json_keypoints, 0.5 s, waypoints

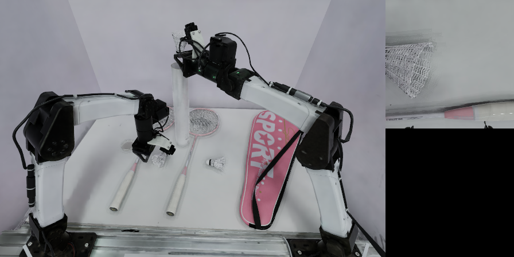R 465 59 426, 71 70 2, -70 71 0, 23. L 304 185 96, -1 6 -100, -98 20 2, 56. Camera -177 1 658, 75 1 -66, 3 -100 1
{"right": {"points": [379.3, -25.0, 423.9, 479.7, 44.1, 425.8, 449.7, 74.5, 425.7]}, "left": {"points": [305.5, 177.9, 216.0, 266.6, 192.8, 97.1, 341.2, 177.4, 95.2]}}

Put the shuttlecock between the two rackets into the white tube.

{"right": {"points": [379.3, -25.0, 423.7, 479.5, 44.4, 425.5, 450.0, 74.3, 425.4]}, "left": {"points": [309.2, 180.8, 214.5, 283.5, 204.6, 95.0, 327.5, 154.8, 94.2]}}
